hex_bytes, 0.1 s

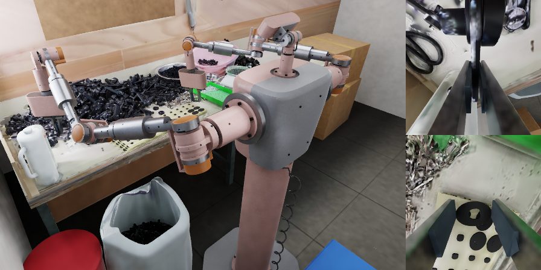R -37 688 1350, 12 99 5, 88 -8 -48, 38. L -574 617 941, -1 100 -1, 99 1 14, 6. Camera 740, 0 56 83, 100 0 0

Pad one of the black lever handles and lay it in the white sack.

81B80D769800800800897800800800800800800FFF
